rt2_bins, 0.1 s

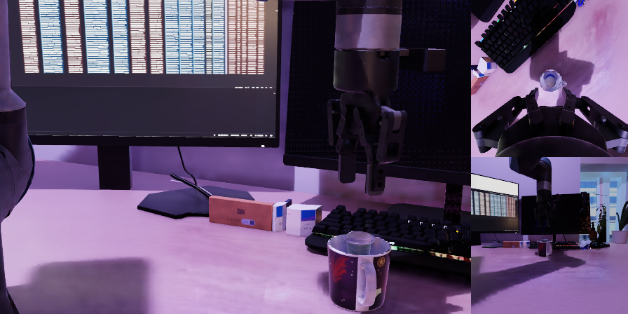R 373 -290 165, -1 0 -100, -68 -74 0, 54. Camera -312 -465 337, 87 44 -21, 45 -89 0

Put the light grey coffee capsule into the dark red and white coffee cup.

0 128 128 128 128 128 128 94
